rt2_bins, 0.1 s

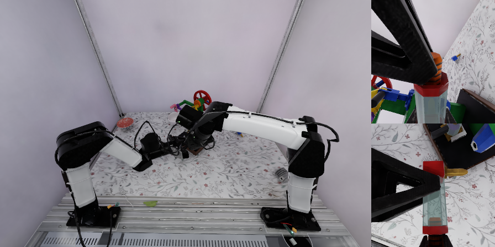R 230 -22 208, 40 16 -90, 37 -93 1, 13. L 277 4 179, 40 -92 0, -30 -13 -94, 24. Camera -176 4 666, 77 2 -64, 1 -100 -2

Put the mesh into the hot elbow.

0 128 128 128 128 128 127 166 128 128 128 128 128 128 255
